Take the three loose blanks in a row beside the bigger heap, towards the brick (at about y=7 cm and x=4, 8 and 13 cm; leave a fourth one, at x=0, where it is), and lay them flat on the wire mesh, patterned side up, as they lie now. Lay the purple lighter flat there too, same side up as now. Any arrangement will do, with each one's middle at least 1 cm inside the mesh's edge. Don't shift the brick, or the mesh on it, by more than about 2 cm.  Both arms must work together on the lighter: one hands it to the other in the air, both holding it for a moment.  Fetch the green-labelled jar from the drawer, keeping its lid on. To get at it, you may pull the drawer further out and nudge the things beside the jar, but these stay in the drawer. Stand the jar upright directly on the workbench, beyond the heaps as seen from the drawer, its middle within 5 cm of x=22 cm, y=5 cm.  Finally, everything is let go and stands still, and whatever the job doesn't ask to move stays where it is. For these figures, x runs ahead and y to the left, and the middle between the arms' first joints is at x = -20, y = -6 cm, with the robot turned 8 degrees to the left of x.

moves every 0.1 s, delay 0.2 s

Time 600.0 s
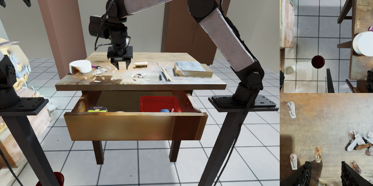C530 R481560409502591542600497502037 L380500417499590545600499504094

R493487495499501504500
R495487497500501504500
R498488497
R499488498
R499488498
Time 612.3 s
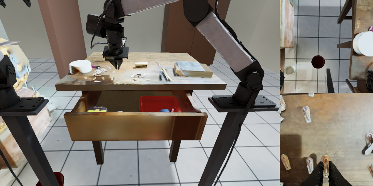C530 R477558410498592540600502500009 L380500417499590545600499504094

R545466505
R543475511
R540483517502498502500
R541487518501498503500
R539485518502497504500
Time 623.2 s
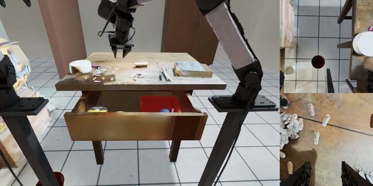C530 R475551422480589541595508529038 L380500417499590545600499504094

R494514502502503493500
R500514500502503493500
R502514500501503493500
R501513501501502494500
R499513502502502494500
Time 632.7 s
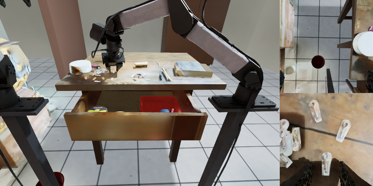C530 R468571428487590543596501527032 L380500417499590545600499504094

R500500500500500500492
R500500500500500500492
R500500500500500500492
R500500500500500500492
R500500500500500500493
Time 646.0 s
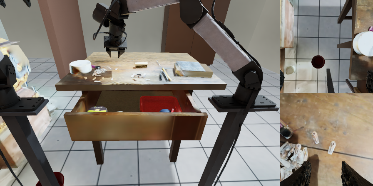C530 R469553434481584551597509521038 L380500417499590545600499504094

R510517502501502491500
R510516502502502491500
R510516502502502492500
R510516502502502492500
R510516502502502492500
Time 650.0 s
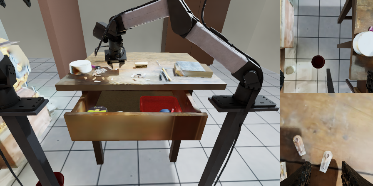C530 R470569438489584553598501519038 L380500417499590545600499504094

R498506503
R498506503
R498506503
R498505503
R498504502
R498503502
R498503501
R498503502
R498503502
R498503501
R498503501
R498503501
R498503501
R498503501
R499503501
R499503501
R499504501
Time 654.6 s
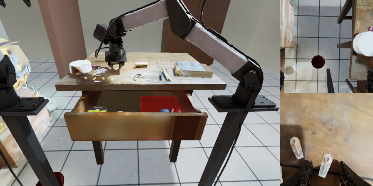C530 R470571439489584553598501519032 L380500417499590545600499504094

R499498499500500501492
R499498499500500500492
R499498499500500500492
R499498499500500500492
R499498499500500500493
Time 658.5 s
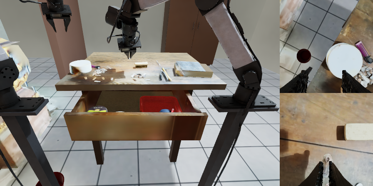C530 R492554433496587549598494518010 L414526427475590536586504552040

R532475507504498509500 L523515518508476503500
R531476507504498509500 L522516516507476504500
R533478507504498508500 L521518514505476505500
R534480507504498508500 L520518512504477506500
R535481507504498507500 L518519509503477507500
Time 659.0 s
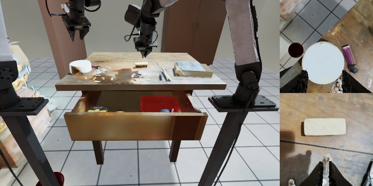C530 R510553434495587549598496517010 L428535435467589533570500571040

R535481506505497507500 L516519506502478508500
R534481506505497507500 L515519504501478508500
R535482506505497507500 L511519503500481508500
R534483506504497507500 L506518501499484509500
R534484506504497506500 L502517499498487509500
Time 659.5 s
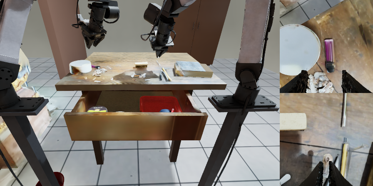C530 R530552436494587549599497517010 L442546442460588526549496587040

R535485505504497506500 L499515498498490509500
R535486505505496506500 L497514497498492509500
R535487505505496505500 L496513496497494509500
R534487505505496505500 L495513496497496509500
R533488505505495505500 L493513496497497509500
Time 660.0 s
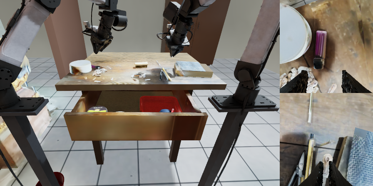C530 R547552437494587549599498515010 L446551444457588523540495592040

R527488504505495505500 L492511495496498509500
R520494504505495505500 L492509496497499508500
R512498504505495505500 L492508496497500508500
R506498504505495505500 L491507495497500508500
R499499504506496505500 L491507495497500508500
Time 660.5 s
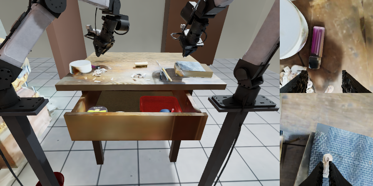C530 R561553437493587548599499515010 L447554445456587522538496592040

R494498506507496505500 L491507495497500508500
R493499505507497505500 L491506495497500508500
R493496506507498505500 L491506495497500508500
R493496506506498504500 L492504496497500507500
R494497506506498504500 L492500496498500507500
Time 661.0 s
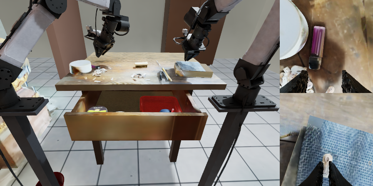C530 R563558437492587548598500517010 L447556445455587521538497593040

R494500505505498504500 L492499496498500506500
R495501504504498503500 L491499495498500507500
R494501504504498503500 L491499495498500507500
R494502504504498503500 L491499495498500507500
R495502503503498503500 L491499495498500507500
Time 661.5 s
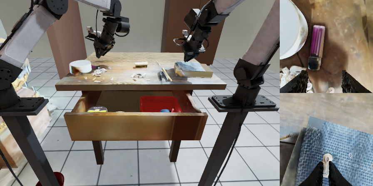C530 R562559437491586550598500518009 L447556445455587521538497593040

R495500503503498503500 L491499495498500507500
R494497504503498503517 L491499495498500507500
R495497503503499503517 L492499496498500506500
R495497503503499503511 L495499497499501504500
R495497503503499503500 L497499498
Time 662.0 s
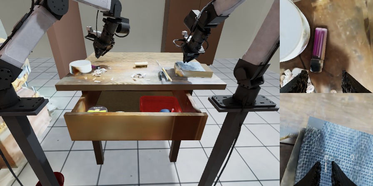C530 R562560437491586550598500518025 L446556445452585520537500593040

R495497503503499503500 L498499499
R495497502503499503500 L498499498
R495498502503499503500 L498500498
R496497502502499503500 L498500498
R496497502502499503500 L498500498
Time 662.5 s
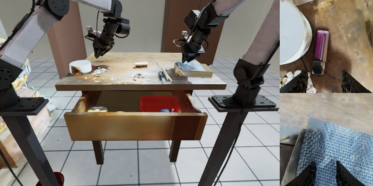C530 R562560438491586551598500518026 L445556445451585520538500593040

R496496502502499503500 L498500498
R496497502502499502500 L498500498
R496497502502499502500 L498500498
R496497502502499502500 L499500498
R497496502502499502500
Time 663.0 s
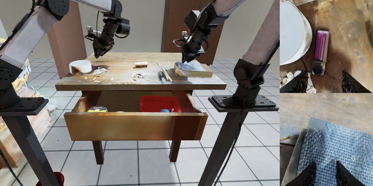C530 R562560438490585551598501518026 L445557444450585520538501593040

R497497502502499502500 L500497500
R497497502502499502500 L500498500
R497497502502499502500 L500498500
R496496502502499502500 L500498500
R497497502502499502500 L500497500
R497497502 L500497500
R497497501 L500497501
R497497501 L500497501
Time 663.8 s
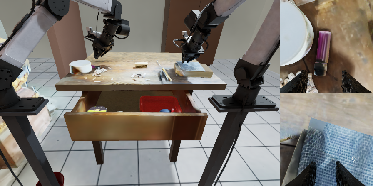C530 R562560438490585551598501518026 L445557444450584519538501593040

R498498501 L500497501
R498497501 L500497501
R497497501 L500497501
R498498501 L500497500
R498498501 L500497501
R498498501 L500497501
R498498501 L501497501
R498498500 L501497501
R498498500 L501497501
R499498500 L501497501
R499497501 L501497501
R499497501 L500497501
R499497501 L500501500
R499497501 L499506499500501499500
R499497501 L497513498500503499500
R499497501 L498517500502505498500
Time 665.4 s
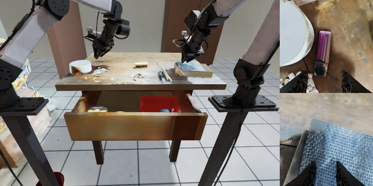C530 R561560438489585552598502519026 L444558443449584518538503592040

R499497500 L500516503504506496500
R499498500 L504511507506506495500
R499498500 L507503511507504494500
R500498500 L508501512506503494500
R500498500 L508502510505503494500
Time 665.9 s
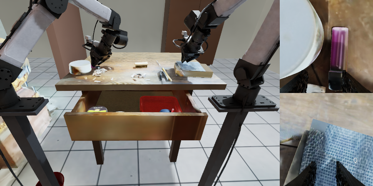C530 R561560438488585552598502519026 L441568440447583518542508591040

R500498500 L506503507504502495500
R500498500 L505503507504502496500
R500498500 L505501507504501496500
R500498500 L505502507504501496500
R500498500 L505504506503501496500
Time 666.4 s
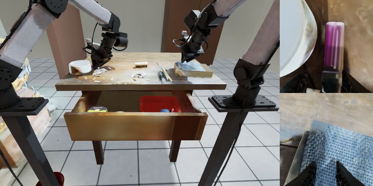C530 R561560438488585552598502519026 L442571441449584520543505590040

R500498500 L505506506503501496500
L505506506502501496500
L505505506502500496500
L505505506502500495500
L505505506502500495500
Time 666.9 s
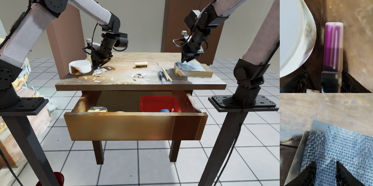C530 R561560438488585552598502519026 L442571441448583521544504590040

L505505506502500495500
L506505505502500495500
L506505505502500495500
L506505505501500496500
L506505505501500496500
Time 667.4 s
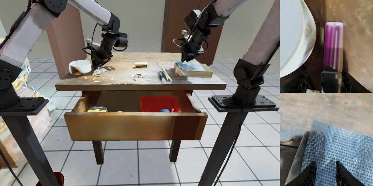C530 R561559438488584552598502519026 L442571441449583522544504590040

L506505505501500496500
L506505505501500496500
L506505505501500496500
L506505505501500496500
L507505505501501496494
L506505504501501496494
L505505503500500497488
L504505501500500497488
L503504499499500498488
L502504498498500498488
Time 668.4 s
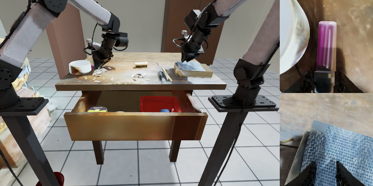C530 R561559438488584552598502519026 L443571443450583524545501589025

L502504497499499498488
L502504497499499498489
L502504497499499498494
L502504498499499498494
L502504498499499498494
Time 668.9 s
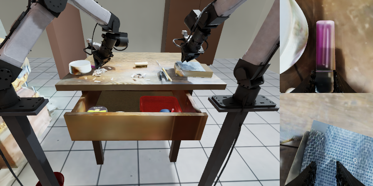C530 R561559438488584552598502519026 L443571443450583525545501589021

L502504498499499498504
L502504498
L502504497
L502504497
L502504497
L501504497
L501504497
L501504497
L502504497
L501504497
L501504497
L501504498
R500488497 L503494499501499497500
R501477494 L504484501503499495500
R498466491497503501524 L506467503506500492500
R494460491494506502524 L508451505509501489500
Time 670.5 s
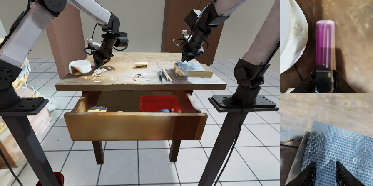C530 R561557437488584553598502519026 L443571443451583525545500589021

R487468493489512504513 L505442505509507491500
R483482490484516506500 L501441503508513495500
R482495488479520506500 L496450499505519499500
R482505488476523506500 L494459497503523503500
R481506487476523506500 L495464497502526504500
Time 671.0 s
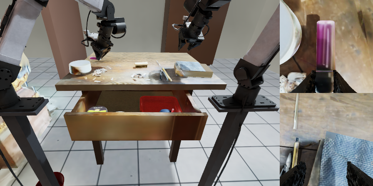C530 R555543438487587548599512506050 L445555443466586537554486583021

R480503487476524507500 L498463499502528504500
R480501487476524507500 L505466499503528503500
R479502487476524507500 L511469498503529503500
R479503486476523506500 L517476496503529503500
R479504485475523506500 L522480495503529503500
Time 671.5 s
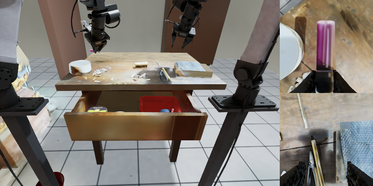C530 R547541438487593533596521479050 L445548442475586545576488564021

R478503485475523506500 L527482493503529503500
R479503484475523506500 L528481493504529502500
R478502483475523506500 L528479494505528501500
R478502482474523505500 L527478494505528501500
R477502483474523505500 L528477495505528501500
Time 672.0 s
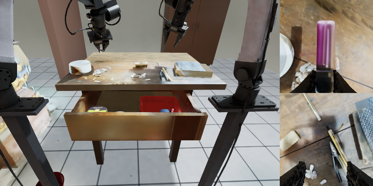C530 R537538439480597517584526452050 L454547438489586550594492534021

R477503483473523505500 L529478495505529500500
R478503482473522505500 L529479494505529500500
R477503482472522505500 L529479493505529500500
R477503482472522505500 L530478493505529500500
R477503482473522505500 L531477493505529499500
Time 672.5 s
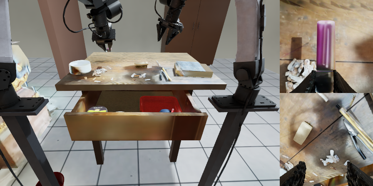C530 R528535439471596503565522428050 L463546435504586551600495500021

R480503482474520504500 L531477492505529499500
R481503483476518503500 L531476492505529499500
R484504484478515502500 L532475492505529498500
R487506485480513501500 L533474493505529498500
R491508485483509499500 L535472494505529497500
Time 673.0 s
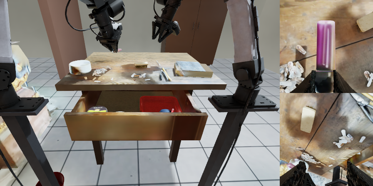C530 R520533438460591492546513412050 L472546430519587546594498466021

R495509487486505498500 L537471495506529496500
R497509487488503497500 L538473494505529496500
R498510488490502496500 L537478493504530498500
R498510489490502496500 L537481493504530499500
R498510489490501496500 L535486491503530500500
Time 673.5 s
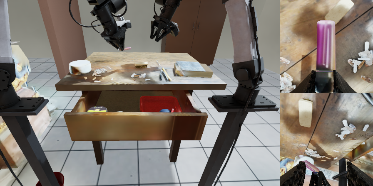C530 R519532437457589489540509409050 L482541427534586539578498437021

R498510489491501496500 L532491488501529501500
R499510489491501496500 L531492488501529502500
R499511488491501496500 L532499493501525501500
R499511488491501496500 L530505497500520501500
R499511488490501496500 L523507498500514501500
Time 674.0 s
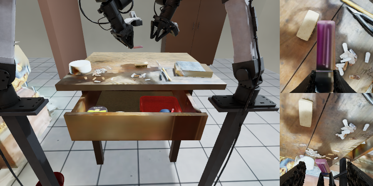C530 R518532437457589489540509409050 L493539425544585528553500416021

R499511488491501496500 L518507500500509500500
R499510488491501496500 L516504501500506499500
R499511488491501496500 L517501503501504498500
R499510488491501496500 L516497503501504497500
R499510488491501496500 L516496503501503497500
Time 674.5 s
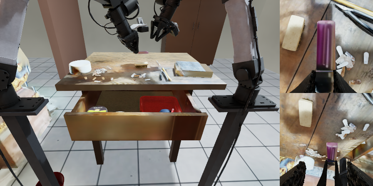C530 R518532437457589489540508409050 L498546426544587522545501411021

R499511488491501496500 L517494505502503496500
R499511488491501496500 L518494506502502496500
R499511488491501496500 L516495505502502496500
R499510488491501496500 L517495506502502496500
R499511488491501496500 L517495506502502495500
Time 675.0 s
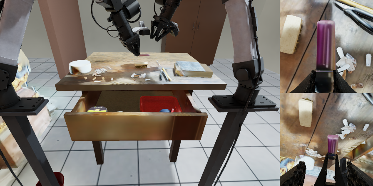C530 R518532437457589489540508409050 L499549426543588521544500410021

R499510490491501496500 L517493506502502495500
R500509492492501497500 L515491505502502495500
R500508492493501497500 L514489504502502496500
R500507492493500497500 L514488504503502496500
R500506492493500497500 L514489504503502496500
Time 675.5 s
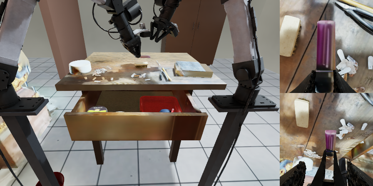C530 R518533436457590487539506408050 L500550427543588521544500410021

R500506493494500497500 L513490503502502496500
R500506493494500497500 L513491503502502496500
R500507493494500497500 L512491503502502496500
R500507493494500497500 L512490503502502496500
R500506493494500497500 L512491503502502496500
R500506493494500497500 L512491503502502496500
R500506493494500497500 L512491503502502496500
R500507493494500497500 L512491503502502496500
R500507493494500497500 L512491503502501496500
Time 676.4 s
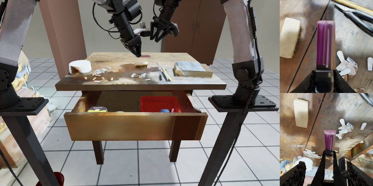C530 R518533436458590487539505408050 L500550427544587521543500410021

R500506494495500498500 L511491503502501497500
R500504494496501498500 L508494502
R500504495496501499500 L506496501
R500504495496501499500 L505497501
R500504495496500499500 L504497501
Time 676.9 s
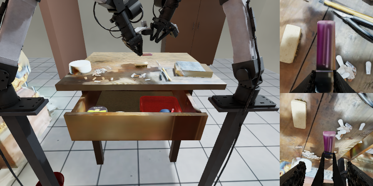C530 R518534436459590485539503408050 L502548427546586522543501410021

R500504495496500498500 L504497501
R500504495496500498500 L504497501
R500504495496501498500 L504497501
R500504495496501498500 L504497501
R500504495496500498500 L504497500
R500504495496500499500 L503498500
R500504495496500499500
R500504495496500499500
R500504496497500498500
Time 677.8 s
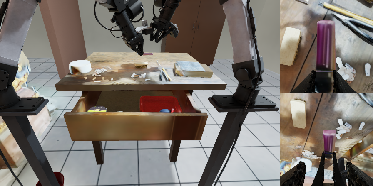C530 R518534435458590485539503408050 L503548428546586522542501409021

R500504496497500498500
R500504496497500498500
R500503496497500499500
R500503497
R500503497
R499507496
R498510496
R495517495497501498500
R493523495497501498500
R493521497
R493520500
R493518501
R494519500
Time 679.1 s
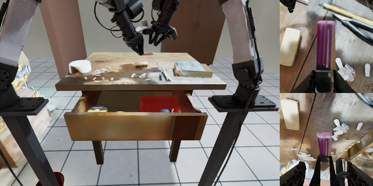C530 R516538433459590483540500408050 L503548428546586522542501409021

R494519500
R494518500
R495517500
R496517500
R496517500
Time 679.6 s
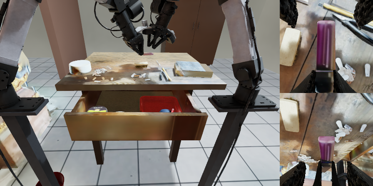C530 R515541433459590483540500408050 L503548428546586522542501409021

R497515500
R498513500
R498511500
R499511499
R500509499
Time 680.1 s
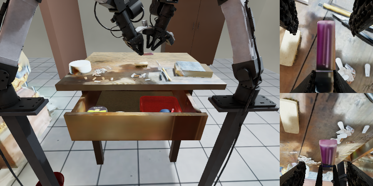C530 R514543433459590483539501408050 L503548428546586522542501409021

R500507499
R500506500
R500506500
R500506499
R500506499
R500506500
R500506499
R500506499
R500506499
R500506499
R500506499
R500506500
R500505500
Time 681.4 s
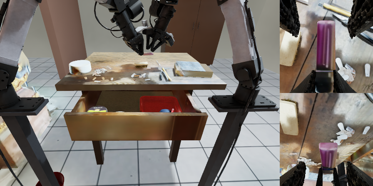C530 R514544433459590482539500408050 L503548428546586522542501409021

R500504500
R500503500
hold
hold
hold
